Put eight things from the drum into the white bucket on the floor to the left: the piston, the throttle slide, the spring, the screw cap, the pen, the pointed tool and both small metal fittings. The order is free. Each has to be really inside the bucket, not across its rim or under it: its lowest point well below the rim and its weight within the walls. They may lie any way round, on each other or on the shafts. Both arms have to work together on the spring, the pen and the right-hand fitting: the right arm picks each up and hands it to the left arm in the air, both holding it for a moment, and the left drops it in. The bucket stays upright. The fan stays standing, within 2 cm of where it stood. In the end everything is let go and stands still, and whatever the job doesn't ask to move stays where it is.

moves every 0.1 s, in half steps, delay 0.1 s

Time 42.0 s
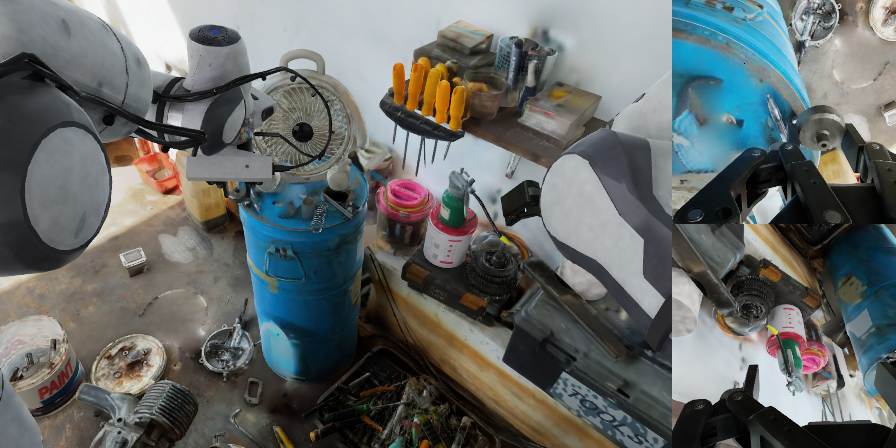C543 R573608366495587549400498493088e569565215 L451646423493597523401496488038e441542297

L433498486502488498490
L431500486502484498490
L429504484502482498490
L419508482500480500490
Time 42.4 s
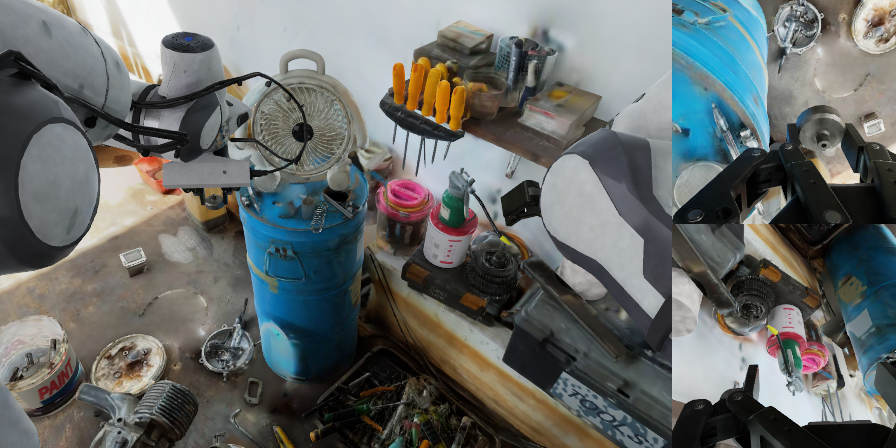C543 R573608366495587549400498493088e569565215 L441649420491597521402495482038e440542296

L435504488502484500490
L431504488502482502490
L427506488502480502490
L415510487502476504490
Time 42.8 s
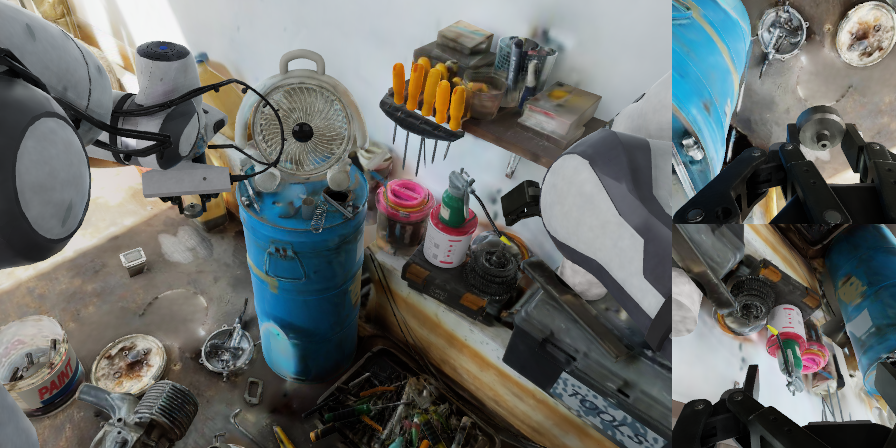C543 R573608366495587549400498493088e569565215 L429652417489598518404495471038e438542296

L427506490502482504490
L423510492502480506490
L421514492500480506490
L411520491500476506490
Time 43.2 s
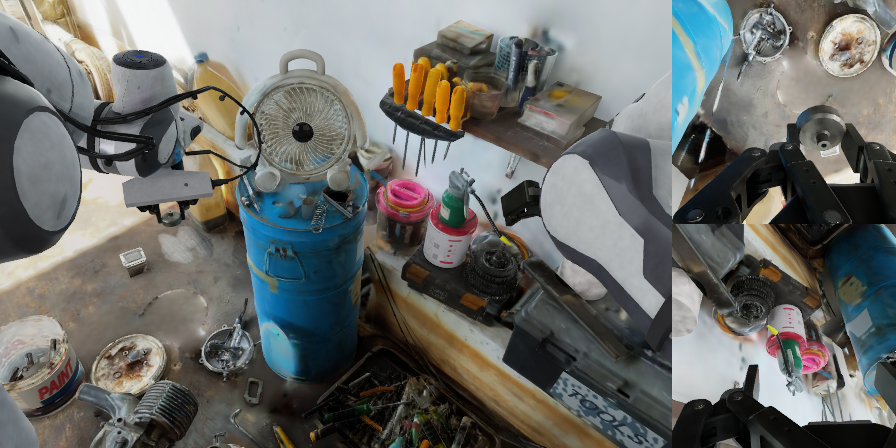C543 R573608366495587549400498493088e569565215 L420655414487598516408493462038e437542296

L428518498500482504490
L426524500500482506490
L422530502500480506490
L412536503500476506490
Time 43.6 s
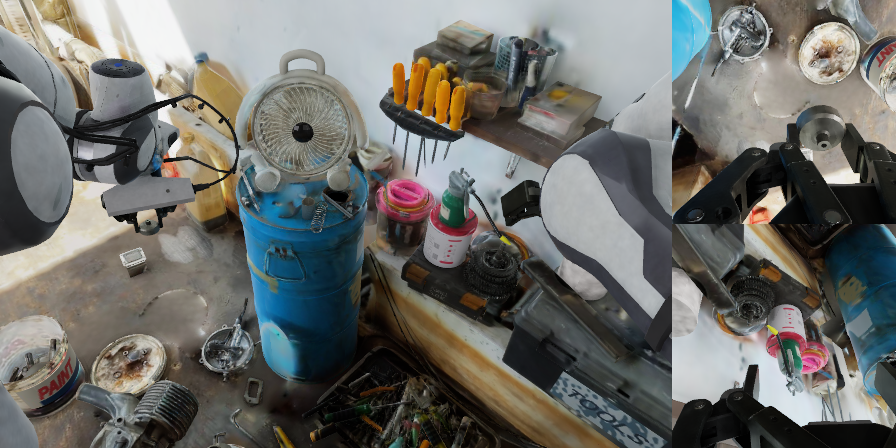C543 R573608366495587549400498493088e569565215 L409658410483598513412491453038e435542297

L428530506500482504490
L424534506500482506490
L420536506498480506490
L412540505498476506490
